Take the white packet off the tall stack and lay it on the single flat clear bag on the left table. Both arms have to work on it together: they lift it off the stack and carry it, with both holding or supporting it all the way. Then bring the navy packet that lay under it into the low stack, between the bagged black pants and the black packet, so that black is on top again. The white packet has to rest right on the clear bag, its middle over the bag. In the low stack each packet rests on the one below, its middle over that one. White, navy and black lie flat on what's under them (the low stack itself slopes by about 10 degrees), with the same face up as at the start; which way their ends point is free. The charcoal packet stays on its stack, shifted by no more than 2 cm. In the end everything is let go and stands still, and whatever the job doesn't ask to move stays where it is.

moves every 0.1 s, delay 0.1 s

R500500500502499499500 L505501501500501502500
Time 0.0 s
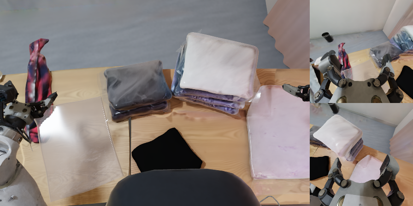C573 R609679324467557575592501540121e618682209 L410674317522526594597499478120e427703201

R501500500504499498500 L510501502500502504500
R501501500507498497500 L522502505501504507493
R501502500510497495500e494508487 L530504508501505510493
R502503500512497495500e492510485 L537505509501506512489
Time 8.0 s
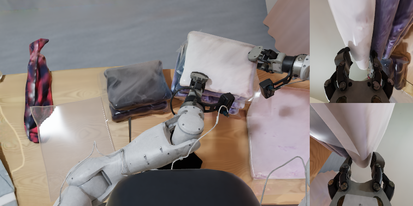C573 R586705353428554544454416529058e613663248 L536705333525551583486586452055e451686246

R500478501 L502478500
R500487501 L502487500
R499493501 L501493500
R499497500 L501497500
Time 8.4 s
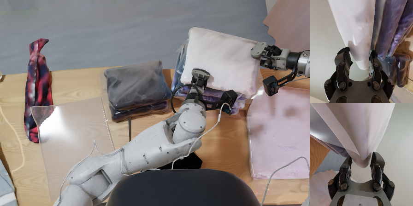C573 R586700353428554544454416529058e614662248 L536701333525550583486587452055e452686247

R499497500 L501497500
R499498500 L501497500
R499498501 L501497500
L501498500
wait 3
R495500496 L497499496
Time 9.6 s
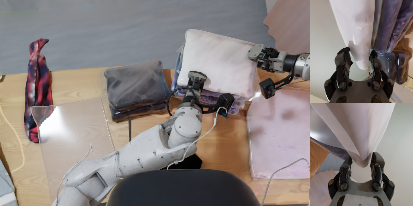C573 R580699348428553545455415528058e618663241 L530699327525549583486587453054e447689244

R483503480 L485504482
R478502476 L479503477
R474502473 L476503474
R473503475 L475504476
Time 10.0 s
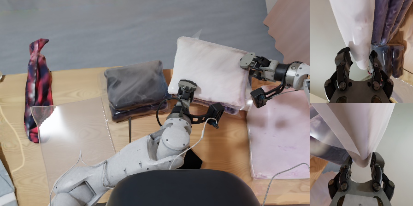C573 R570699339428553545455415528057e623664232 L521699319525549583486587453054e436693238

R470503476 L472505477
R471504477 L472505479
R469504480 L470505482499501500490
R466505483 L467506485
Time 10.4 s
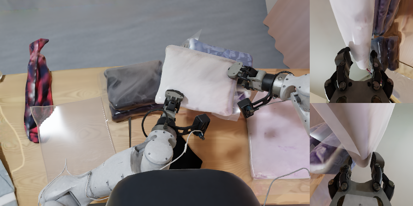C573 R560700333429554545455416528057e625664228 L511700312526549583486587453054e426694232

R464505484 L465507487
R463505485 L465507488499501501490
R463505486500500500490 L464507489
R462506486 L463508489
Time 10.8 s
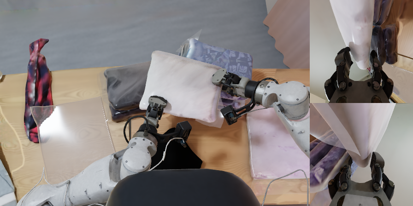C573 R545702328429554546454416529057e624667227 L495701308527549583485587453054e411692225

R475504490 L476507492
R475504490 L476506493
R469504490 L470507491
R462505487499500501490 L463508489499501500490
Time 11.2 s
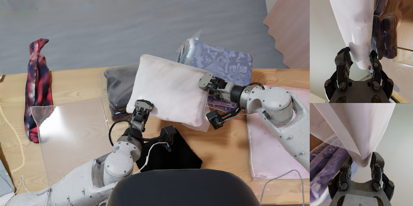C573 R536703325429554546454416529057e621670228 L486703305527550583485587453054e401688220

R475503490 L476506493
R475503491 L476506493
R469504490 L470506490
R461505487 L463508489
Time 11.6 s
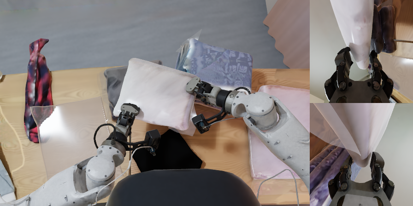C573 R523705322430554546455416530056e617675230 L473704302528549582485587453053e388679213

R475503490 L476506492
R474503490500500500490e492505507 L476506492499501501490
R468504489e489507509 L469506491
R461503486 L462507489
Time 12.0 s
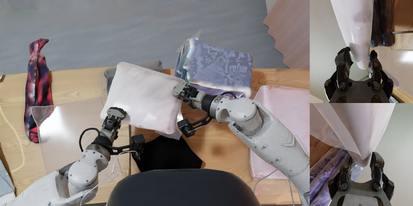C573 R514706320430554547455416530056e613679232 L464706300529550582485587453053e380669207

R474502490 L476506492
R474502490 L476506493
R468503488 L469507491
R461503486500500501490 L462507490499501501490
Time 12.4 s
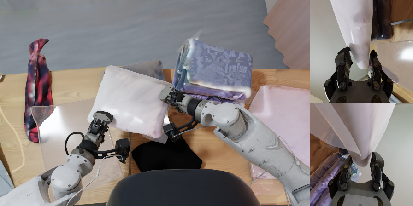C573 R501708316431554547455416530056e607684236 L451707297529550582485587453053e372652203

R474502489e490503509 L476505493
R474503489e491500510 L476506492
R468503488 L470507490
R461505485 L463509488
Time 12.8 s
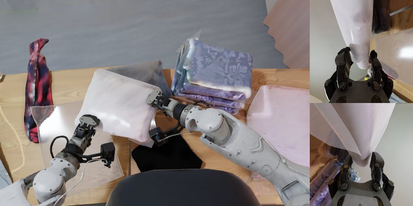C573 R492709314431554548455416530056e601687239 L442708295530549582485587453053e369639201

R475503488 L476507491
R476506485 L477509489
R470509482e485504508 L472512485500501501490
R465511479e481504509 L466515482
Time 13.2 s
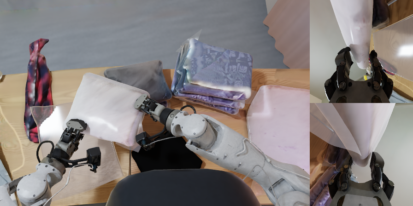C573 R482711309431554548456416530055e594690241 L431711291530549582484587454053e369626201

R467512478 L469516480
R468514476 L471517478
R469516474 L471519476
R480510482e489503503 L482513484
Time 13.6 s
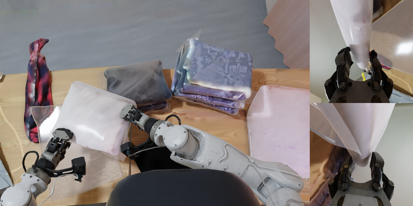C573 R470717302431554548455416530055e587693242 L419716284530549582484587454053e370619202

R480510482e490501504 L482513484e502493506
R475511479 L478514481e501494506
R470515474 L473518477
R480510481 L483513484
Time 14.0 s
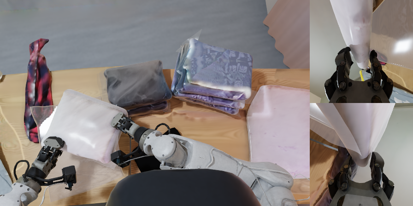C573 R462721296431554548455416530055e581695242 L411721277529549582484587454053e370617203

R480511482 L483514484
R476514480 L479517482
R473519476 L476521478
R477523479e483504498 L480525482
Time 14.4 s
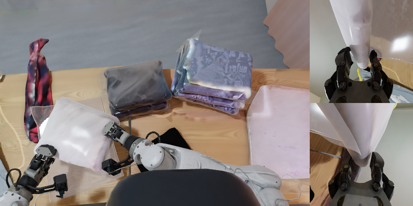C573 R454727290431554548455416530055e574698240 L403727272529549582484587454052e370620203

R480528482e485503498 L482530485
R484524486 L487527488
R489526490 L491529492
R492530493 L494532495
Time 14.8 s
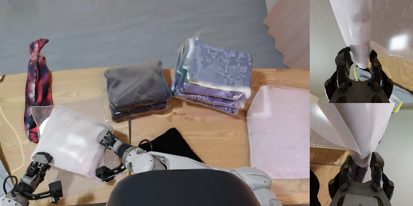C573 R448738286431554548455416530055e569700239 L398738268529549582483587454052e369629200

R493529494 L496531496
R494523495 L497525498
R495518496 L497521499
R495515496 L498517499
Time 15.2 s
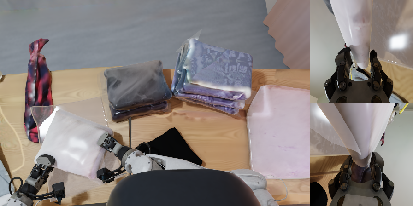C573 R447750286431554547455416530055e567701238 L397749267529550582484587453052e369640197

R495512496 L498514499
R496507497 L499509499
R497505497 L499508499
R497506496 L499508499
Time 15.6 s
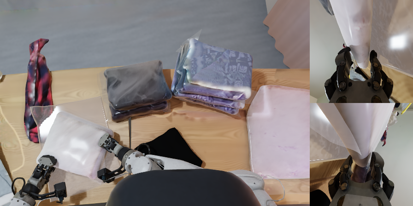C573 R447752286431554548455416530055e566701237 L396752267529549582483587454052e370644196

R497507496 L500509498
R497508495 L500510497
R498507495 L501509496
R498506495 L501508496
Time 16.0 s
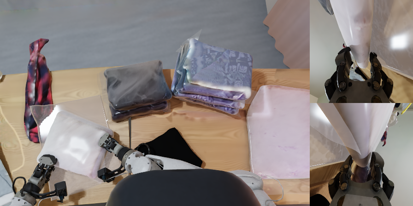C573 R447754286430553548456415530055e565701237 L396754268529549582483587454052e370647195

R498506495 L501508496
R498505495 L501507496
R498503495 L502505496
R498502495 L502504495
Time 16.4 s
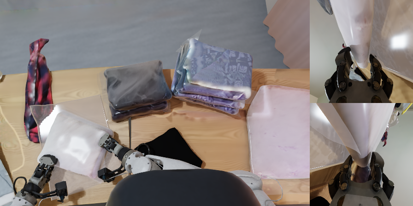C573 R446755286430553548456415529055e565701237 L395755268529549582483587454051e371648195

R498502494 L502504495
R498502494 L502504495
R498502495 L502504495
R499502495 L502504496
R499502495 L502504496
R499502496 L502504496
R499501496 L502503496
R499501497 L502503496
R499501497 L502503496
R499501497 L503503496
R499501497 L503503496
R499501498 L503503496
R499501498 L503502496
R499500498 L503502496
R499500498 L503502496
R499500498 L503502496
R499500498 L503502496
R499500498 L503502496
R499499498 L503501496
R499497498 L503499497
R501492497500500500516 L502495494499501499518
R504487496500500500516 L502490491499501499518
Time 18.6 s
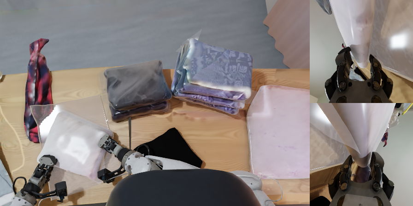C573 R446755284430554547455416531056e566701237 L395755267529550582483587453052e370645196

R513476497501500501519 L498480485499501500522
R524469503502500500509 L492474480499500500510
R528461516502499500506 L493466484499500500507
R525454527502498501500 L496460490
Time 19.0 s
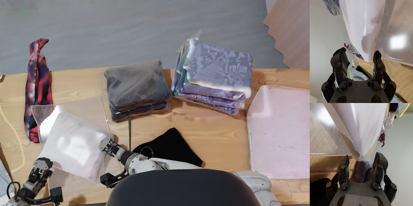C573 R452745281429555543454417530076e574699238 L395744262530549581484587453075e369634198

R525449535503497501500 L499456497
R526449535503497500500 L502458498
R529458530503499500500 L509473503499498501500
R530466523 L514488507499497501500
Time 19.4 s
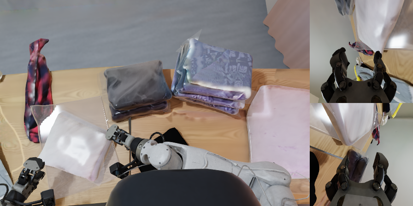C573 R461727290426554539453416527077e584693243 L396729262529550582483587453077e370620204

R530475517 L518492510499497500500
R532477516 L518494513500497500500
R536479514 L520496514500497500500
R538480514 L521498514500497500500
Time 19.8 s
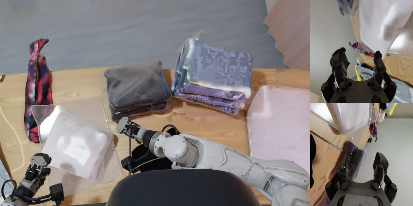C573 R474718293425554539453416527077e595688243 L405727267525552582485586451077e370618204

R525486511 L513497510
R525486511502502500500 L513498510500497499500
R531484510 L516499512499496500500
R538481514503502500500 L523497514500496500500
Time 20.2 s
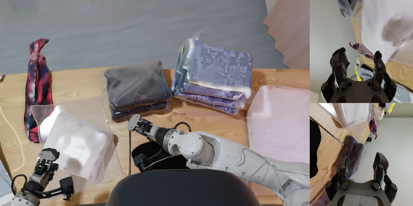C573 R485713294425554539454416527077e604683240 L412727271521552583487585449077e370621203

R525486512503502500500 L514497510
R525486512503502499500 L514498510500498499500
R530482510 L515499512499497500500
R538479513503503500500 L521497515500497499500
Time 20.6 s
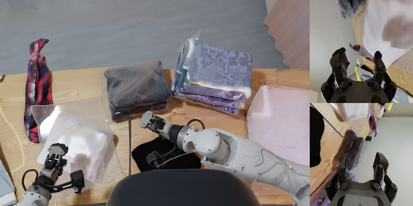C573 R493709295425554539453416527077e612677237 L418727275519553583489585448077e369626201

R525485511502503500500 L513498510
R525487511502502499500 L513498510500497500500
R531483510 L516500511499496501500
R539479514503503499500 L523497515500496499500
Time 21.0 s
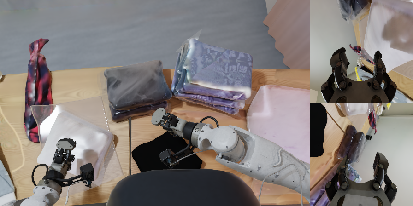C573 R505703297425554539454416528077e620669232 L426726279515554583491584447077e369634199

R525485511503503499500 L513498510
R525487510503502499500 L513497510501498499500
R531484510 L516500512500497501500
R540482514503503499500 L522498515500496500500
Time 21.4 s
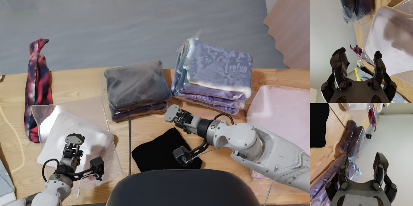C573 R514699298425554540454416528077e625662227 L431726283512554583492584446077e370643198

R525487511503503499500 L513497510
R526493512503503499500 L513497510500498499500
R532495514502503500500 L516500512499497500500
R542497518502505499500 L522499515500496499500
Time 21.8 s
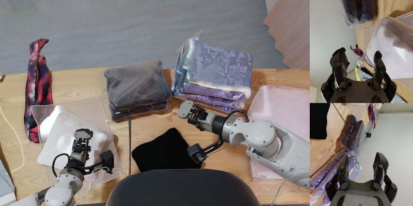C573 R526696301426552542456415528077e630653221 L440725288509555583495584445077e374657198

R542498518502505499500 L521499515500496500500
R542500518502505499500 L520500514500496500500
R542501519502506499500 L521500514500496500500
R528500514502504498500 L513501508
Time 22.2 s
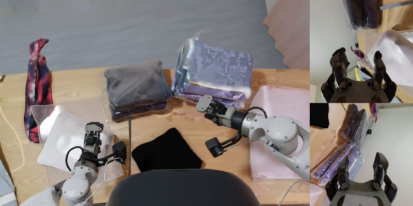C573 R538696305427552545458414530077e632647215 L447725293505555584497584445077e379669199

R528500513502504498500 L513500508499498499500
R533499515503504499500 L515502510499496500500
R542501518502505499500 L522500514499496500500
R528501512501504499500 L514502508
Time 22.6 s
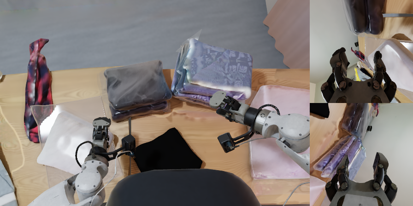C573 R549697308429551548459414531077e633643212 L454724297501555583500583445077e386679203

R529500513502504499500 L513501509500498500500
R533500514502504499500 L516502510499497500500
R543502518502505498500 L522501513499496499500
R528499512502504499500 L513502508
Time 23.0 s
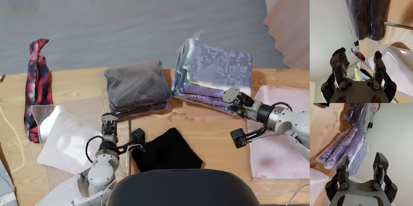C573 R560698312431551551460414532077e634640210 L461724301498556583502583444077e395687207

R529500512502504499500 L514502508499498500500
R533500513502504499500 L516502510499497501500
R542501517501505498500 L522501513499497500500e534521508
R528499512501503499500 L513502508e525515500
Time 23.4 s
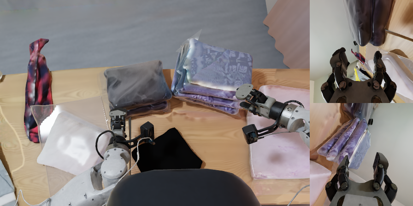C573 R572700316433551554462414534077e634639210 L469723305496556583504583444077e406694212

R527503512502504499500 L513505510498496500500
R531509512502504499500 L518508515498495500500
R529510510502504499500 L518505513499496500500
R519518506502504499500 L515509513499496501500e530510505
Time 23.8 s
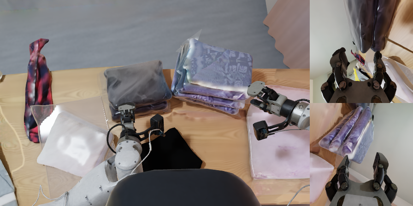C573 R581703318435550557463413534077e634640210 L475724310492557582507582443077e416698214

R512525503501503499500 L515513515499496501500e533510503
R510524502 L514514513498497499500
R508514503 L510513511498497500500
R507508503502502499500 L508510512499496500500
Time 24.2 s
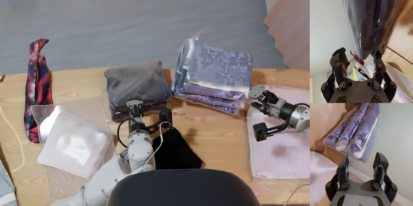C573 R583711318436550558464413535077e633643211 L481728315488558581509581443077e427701216

R506506503502502499500 L508509510499497500500e522503501
R506504503 L506508508e520503497
R506502504 L504510504498498500500
R506501504 L501508502
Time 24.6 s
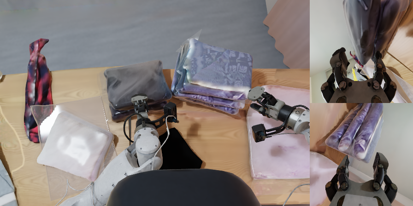C573 R584714318436550559465413535077e633644212 L484730319486559580511581443077e434702217

R505499504 L501506502
R504497503 L501505504500498501500
R504497503 L503505504e514502497
R504497503 L504505504e515502496
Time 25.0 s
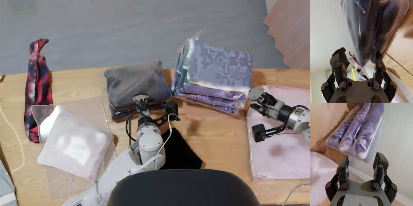C573 R584715318436550559465413535077e633644212 L485731321484558580511582443077e437702218

R503497503 L502508501498498499500
R503497502 L499506499
R502498502 L498504499
L498504499
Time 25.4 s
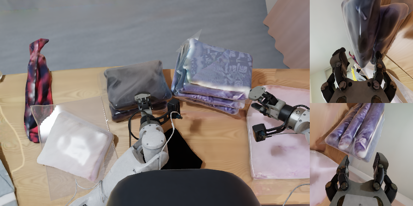C573 R585714319437550560464413535077e633644212 L486732321484559579513581443077e440702217

L498504499
L498503499
L499502499
L499502499
L499502499
hold
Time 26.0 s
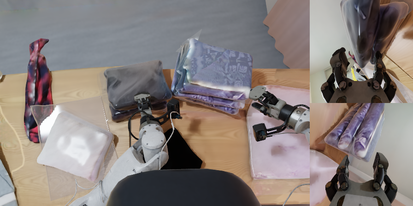C573 R585714319437550560464413534077e633644212 L486733321483559579513581442077e440702217

hold
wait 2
R495504506500501500500 L498504506
R491508511 L497508512
R486509514500501500500 L495508517501501500500
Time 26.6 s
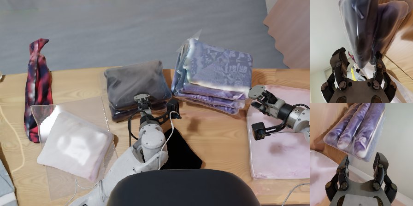C573 R583716321438550560464413535077e633646214 L485735323483559579513580442077e440702218

R486510516 L496508519
R488508513 L496507516
R491506510 L497504512
R497506504500501500468 L500505504500500500468
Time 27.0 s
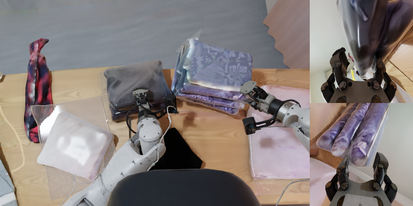C573 R579719326438550561464413535077e631651217 L484738329484559579512581443077e440701221

R500507499500501500468 L501507497500500500468
R500505496500500501460 L502504496500501500460
R500503497499499501460 L503502497500501500460
R504502494499499500460 L502498498501501500460
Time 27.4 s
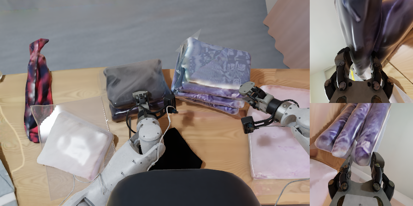C573 R579720326438549562465413535057e631652217 L483739328484559579512581443055e439701221

R509502490499500500460 L500494498502501501460
R517502483 L496484498505502501490
R520502480 L493476498508503502490
R515503486 L495481499506502501460
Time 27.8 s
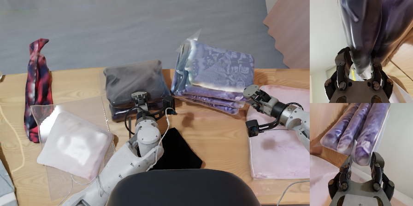C573 R585720322438549562465413535057e632649215 L481735327484554583510584447052e436701220

R511503489 L496483500505504500460
R509502490 L494483500505505500460
R509502490 L492483499505505501490
R507502491 L495485499504505501490
